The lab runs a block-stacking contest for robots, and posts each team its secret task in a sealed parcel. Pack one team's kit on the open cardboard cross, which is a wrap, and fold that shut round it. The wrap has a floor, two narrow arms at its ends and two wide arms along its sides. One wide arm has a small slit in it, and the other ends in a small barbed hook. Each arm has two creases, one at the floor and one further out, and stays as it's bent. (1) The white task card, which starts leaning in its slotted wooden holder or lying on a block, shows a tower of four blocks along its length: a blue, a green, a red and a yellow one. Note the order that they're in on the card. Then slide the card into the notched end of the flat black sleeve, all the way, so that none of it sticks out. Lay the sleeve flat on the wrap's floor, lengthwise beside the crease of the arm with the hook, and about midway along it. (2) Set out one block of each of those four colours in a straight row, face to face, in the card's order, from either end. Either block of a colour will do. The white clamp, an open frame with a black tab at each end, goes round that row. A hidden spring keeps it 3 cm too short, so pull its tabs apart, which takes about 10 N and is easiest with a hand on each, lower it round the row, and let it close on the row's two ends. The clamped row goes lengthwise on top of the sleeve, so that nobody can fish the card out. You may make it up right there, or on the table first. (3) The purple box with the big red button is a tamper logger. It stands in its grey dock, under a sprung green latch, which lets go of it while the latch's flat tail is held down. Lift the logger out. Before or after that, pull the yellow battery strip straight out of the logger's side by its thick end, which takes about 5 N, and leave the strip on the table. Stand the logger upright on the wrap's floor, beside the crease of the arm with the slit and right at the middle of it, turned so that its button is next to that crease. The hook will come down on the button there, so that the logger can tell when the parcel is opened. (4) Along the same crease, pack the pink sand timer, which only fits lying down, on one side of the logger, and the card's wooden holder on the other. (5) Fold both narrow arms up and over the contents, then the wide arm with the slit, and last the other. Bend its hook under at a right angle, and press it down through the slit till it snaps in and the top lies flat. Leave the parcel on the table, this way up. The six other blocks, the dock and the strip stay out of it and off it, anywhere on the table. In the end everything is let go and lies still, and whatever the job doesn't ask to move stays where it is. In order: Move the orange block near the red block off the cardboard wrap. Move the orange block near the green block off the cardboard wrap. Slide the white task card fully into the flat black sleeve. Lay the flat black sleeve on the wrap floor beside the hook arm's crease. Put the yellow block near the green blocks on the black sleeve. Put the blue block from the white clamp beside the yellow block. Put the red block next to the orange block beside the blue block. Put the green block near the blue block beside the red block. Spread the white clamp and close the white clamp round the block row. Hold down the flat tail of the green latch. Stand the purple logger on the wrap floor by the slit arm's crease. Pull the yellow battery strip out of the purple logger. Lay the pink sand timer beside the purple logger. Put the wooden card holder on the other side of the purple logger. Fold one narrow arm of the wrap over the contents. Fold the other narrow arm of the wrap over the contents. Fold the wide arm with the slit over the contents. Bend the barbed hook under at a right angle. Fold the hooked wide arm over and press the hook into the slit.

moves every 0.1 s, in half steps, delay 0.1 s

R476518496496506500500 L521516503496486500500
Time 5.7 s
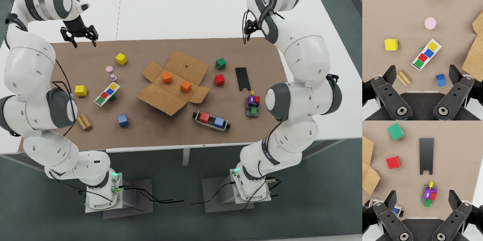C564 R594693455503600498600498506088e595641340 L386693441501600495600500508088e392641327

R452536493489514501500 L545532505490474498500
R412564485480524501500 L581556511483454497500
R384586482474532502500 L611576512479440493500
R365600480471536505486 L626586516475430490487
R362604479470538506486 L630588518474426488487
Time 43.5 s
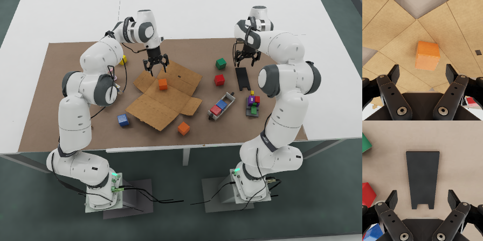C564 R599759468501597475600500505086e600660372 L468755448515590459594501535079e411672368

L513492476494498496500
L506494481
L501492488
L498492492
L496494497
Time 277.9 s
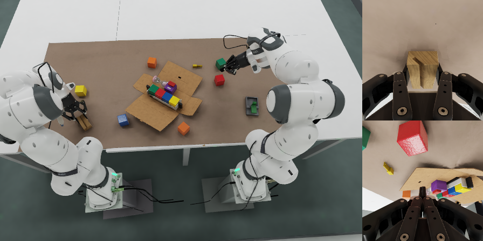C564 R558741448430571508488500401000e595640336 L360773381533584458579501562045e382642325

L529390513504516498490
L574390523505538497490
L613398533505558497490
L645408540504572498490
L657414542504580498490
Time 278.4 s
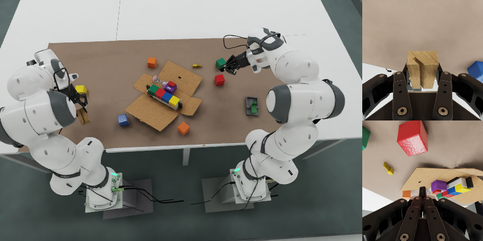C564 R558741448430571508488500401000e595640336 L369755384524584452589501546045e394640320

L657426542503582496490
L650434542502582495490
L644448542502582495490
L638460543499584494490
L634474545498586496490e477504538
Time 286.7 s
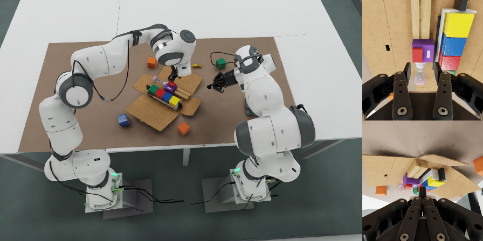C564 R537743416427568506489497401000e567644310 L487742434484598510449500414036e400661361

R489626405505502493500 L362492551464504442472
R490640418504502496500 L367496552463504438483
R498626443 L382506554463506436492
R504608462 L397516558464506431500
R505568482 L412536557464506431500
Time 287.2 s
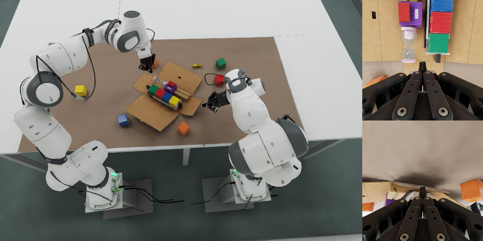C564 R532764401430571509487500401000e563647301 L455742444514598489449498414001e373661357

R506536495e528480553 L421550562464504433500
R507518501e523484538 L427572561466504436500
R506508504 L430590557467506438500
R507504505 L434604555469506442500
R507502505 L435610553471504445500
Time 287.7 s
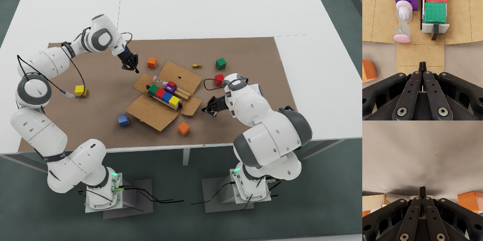C564 R532771399430571508488499401000e566644307 L435756453543586473449499414001e355679364

R505500506 L460596545477504458500
R504500504 L484582535484504468500
L510548524489504479500
L518520518494506487500
L516500514496506493500
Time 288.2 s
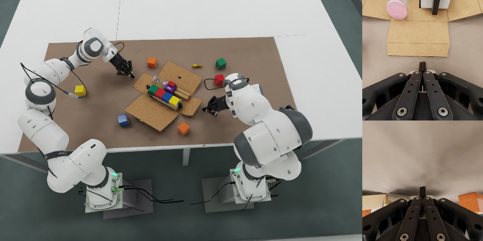C564 R533771399430571509488500401000e566644308 L426773458559573465450500414001e348698370

L508492512497506495500
L503494510497506495500
L500496509497506495500
L499496512499504494500
L500500513
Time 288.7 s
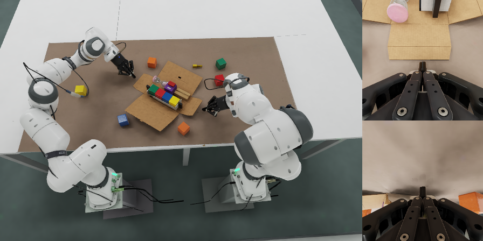C564 R533771399430571509488500401000e566644308 L428773458559572463447499415001e350699371

L499502512
L499504507
L499502503
hold
hold
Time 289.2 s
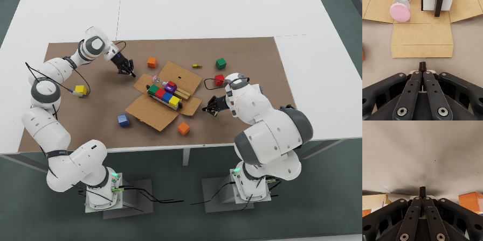C564 R533771399430571509488500401000e566644308 L427773460560571463447500415001e352700373

hold
hold
hold
hold
hold
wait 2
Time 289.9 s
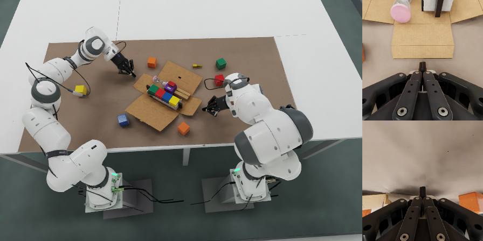C564 R533771399430571509488500401000e566644308 L428773460560570463447501415001e352701373

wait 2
R477500503 L518500487
R453500505 L539498474
R437490509 L552488465
R430482508 L559478462
R434466511 L551462463
R443452515 L541450466500496504500
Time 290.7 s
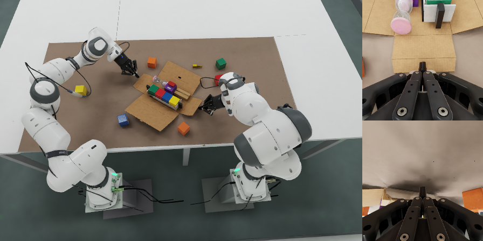C564 R526769401430571509489501401000e566644308 L435770456561569461445502416001e351700372

R445446520 L537446466501496506500
R449444523 L538448463502494508500
R448450526 L545458460500494509500
R444458528 L551468455500496509500
R442468527498500492500e498500505 L555480453500496509500
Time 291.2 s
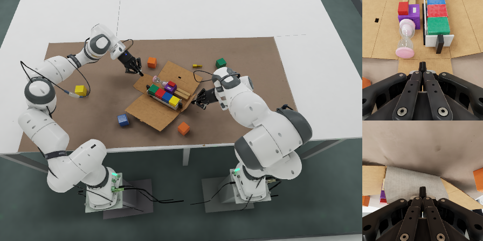C564 R516760406428568509488500401000e566644306 L444760451562568461446502416001e350695370

R439478526498498492500 L559490453502496508500
R440486523496498493500 L556496455502494508500
R440492523496498496500 L549500455501494506500
R446508522495498498500 L542512459501494506500
R451520522493498499500 L536522464501494506500
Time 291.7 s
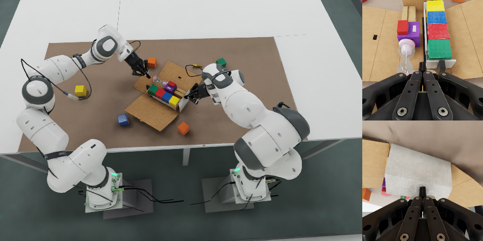C564 R506756411430571511487503401000e566644308 L455756444561569461445502416001e351691369

R463518516492496502500 L521522474501494506500
R475510508492496502500 L510516484501494506500
R486504503495496503500 L500512491501494506500
R492504497 L494510496501494506500
R495506494 L495508498501494506500
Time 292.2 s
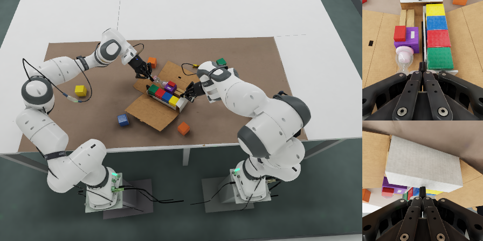C564 R501758415429570510486501401000e568643316 L459758441562569461445502416001e351690369

R496506493498494496500 L496508497501496506500
R497504495 L497508495501496506500
R498504496 L498508496501498506500
R498504496 L496504497
R501504497
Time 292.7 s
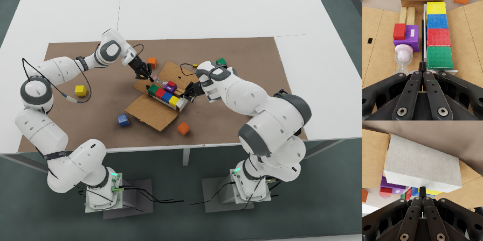C564 R500758414430571509489501401000e569642318 L459759440561570463447501415001e351689368

hold
hold
hold
hold
hold
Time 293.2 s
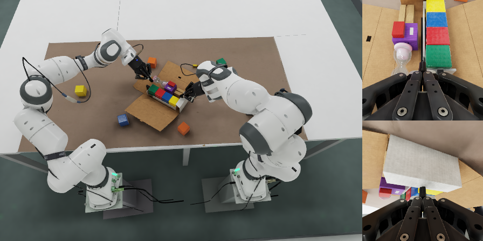C564 R500758414429570508489500401000e570642318 L458759440560571463447500415001e351687367

L503500501
L504500500
L504500500
R512476496 L496476506
R521450496 L487454511
R538420501 L470426521500500500500
R553400507503496496500 L454404529502502504500
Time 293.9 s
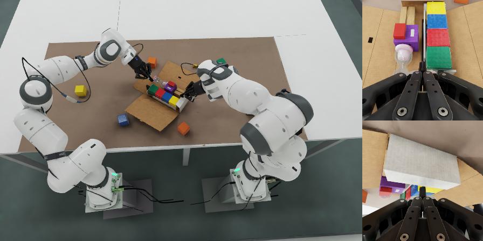C564 R501756414429570506489498401000e570642318 L458757441561570463448501415001e351687367

R559416542506486490500 L432438538512502523500
R558436576506476486500 L419478545523502542500
R545458605505468487500 L410526549532502560500
R534468622501464493500 L405556552538502573500
R510470598499472507500 L427548538531500558500
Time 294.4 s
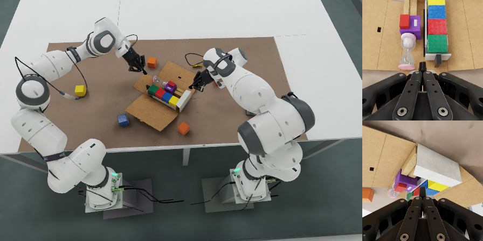C564 R515748423440580500501500400000e573642319 L448751447550581471448502415001e353680364

R498462604498474519500 L429554542534500559500
R502466606497472517500 L425562546538500564500
R507480613496468511500 L414574552542500571500
R507490617494468510500 L412576553543500573500
R506522611494468505500 L435570539532500556500
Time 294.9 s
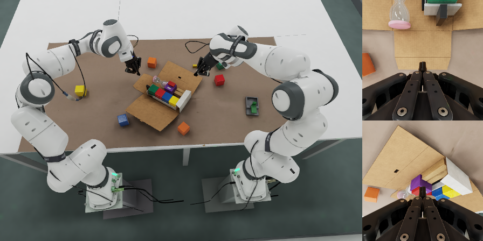C564 R521744443445583491520502402000e601645348 L435763455518598489447501415001e361671362

R511544604493466499500 L455562527524500539500
R511578599496466496500 L473548518516500523500
R513602598496466493500 L481540516512500514500
R509610585497470495500 L485532514508502512500
R507606572496472497500 L489530514507502510500
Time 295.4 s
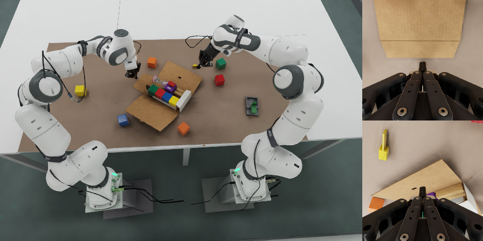C564 R527755463451585481538501407000e610663373 L429774458501600499448499415001e366669363

R501570547496480502500 L496520515506502508500
R497534526496486502500 L501512515507502505500
R496506509498490501500 L501510515507500505500
R497490499500490500500 L501510515507500505500
R496488493501490497500 L500510513505500506500
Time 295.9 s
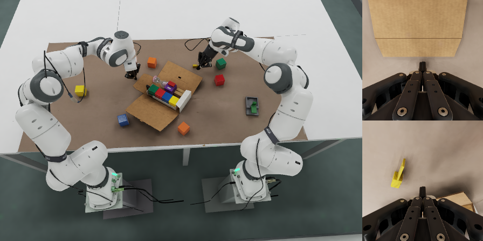C564 R527768472452585477543500410000e609676384 L428776458500600499448499415001e367669363

R497490490499490498500 L500510513505502506500
R497494490499492498500 L501510511504502504500
R502498495 L500510509
R503500496 L500510509
R504500498 L502510508
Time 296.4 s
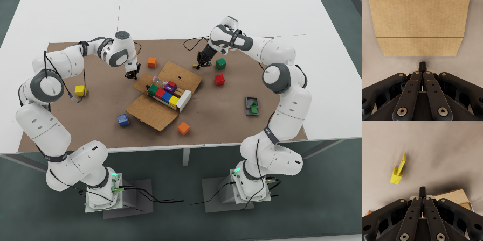C564 R527767471454585474547499412000e607676384 L428776459498600501447500415001e367669363

L501510506
L500510504
R498498496 L502510504
R496498497 L501510502
R496498497 L501510502
R496498497 L501510502
R496498497 L501510502
R496498497 L501510502
R496498497 L501510502
R498498496 L501510502
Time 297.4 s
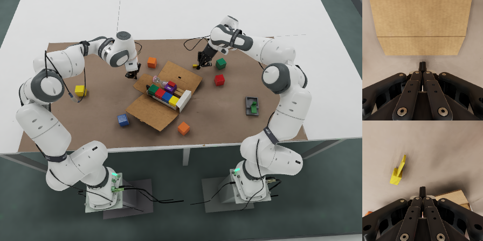C564 R527767471454585474548499412000e607676384 L428776459497600502447500415001e367669363

L501510502
L501510502
L501510502
L506510499
L513508496
L520508490
L527506487
L531506482
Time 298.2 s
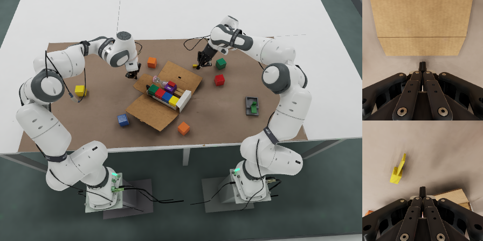C564 R527766471454585474547499412000e607676384 L428776459497600503447500415001e367669364

L534506479
L526506480
L520506481
L513506482
L512506483
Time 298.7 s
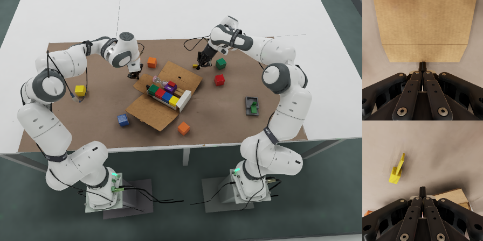C564 R527766470454585474548499412000e607676384 L431776459496600503447501415001e369669364

L512500483
L512496483
L512492483
L512488483
L510482484
L510476484
L512468483
L513460482
L514450479
L512444479
L506438477
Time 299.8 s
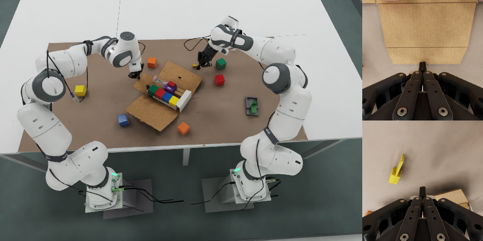C564 R527767470454585474547499412000e607676384 L433774458497600504446502416001e369669364

L501434475
L500432473494496501500
L502430472495498503500
L498442474495498503500
L495452476495498503500
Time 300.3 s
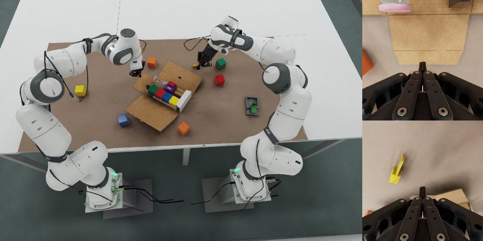C564 R527766471454585474547499412000e607676384 L436769458498600504446503416001e369667362

L491462478494498501500
L489468479494498501500
L489470479494498501500
L491470478494498501500
L491472482
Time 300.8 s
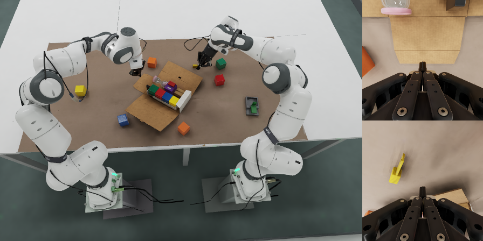C564 R527766471454585474547499412000e607676384 L436766457498600504447502415001e370665361

L494478487
L496488493
L497498495
L500506496
L499508498
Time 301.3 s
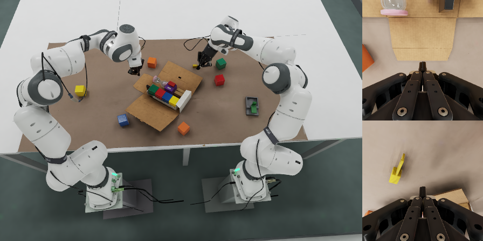C564 R527766471454585474547499412000e607676384 L435762455496600502447500415001e370663359

L501506502
L502504504
L503502505
L504502504
L504502504
L504502504
L504502504
L487514515499500494500
L472526525496500491500
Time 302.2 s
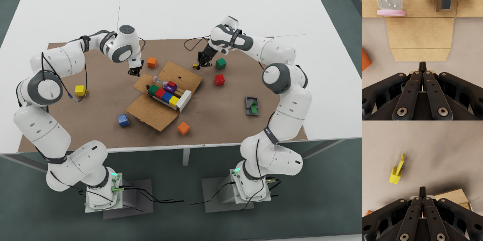C564 R527766471454585474547499412000e607676384 L435763454496600502447500415001e370663359

L460538531495500489500
L460544536493500486500
L478550531494498487500
L494552523495498489500
L506548517496500493500
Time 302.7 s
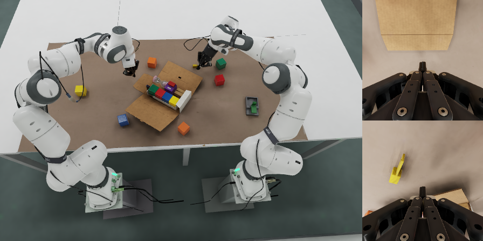C564 R527766471454585474547499412000e607676384 L427769458500600499447499415001e366666360

L512544514
L510538515
L511536517
L509526518
L506518517504502504500
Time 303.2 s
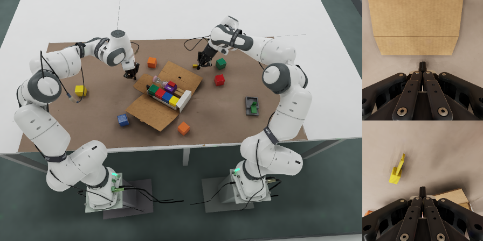C564 R527766471454585474547499412000e607676384 L427776457504600497448499415001e364670363

L513516513
L520516508
L526516503
L530516498
L532516493
